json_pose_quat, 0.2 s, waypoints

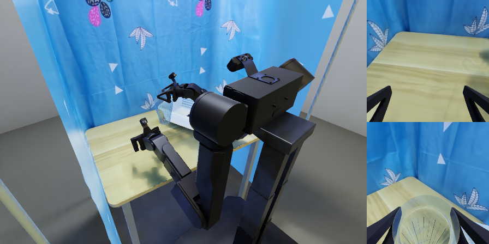R 544 20 249, 80 56 -23, 57 -82 0, 70. L 439 221 121, 92 -3 -38, -2 -100 2, 99. Camera -283 568 739, 63 -53 -56, -65 -76 0
{"right": {"position": [0.544, 0.020, 0.249], "rotation": [0.184, -0.749, -0.237, -0.591], "gripper": 0.070}, "left": {"position": [0.439, 0.221, 0.121], "rotation": [0.014, 0.831, -0.003, 0.556], "gripper": 0.099}}

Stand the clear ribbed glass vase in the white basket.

{"right": {"position": [0.544, 0.020, 0.258], "rotation": [0.191, -0.742, -0.232, -0.600], "gripper": 0.028}}
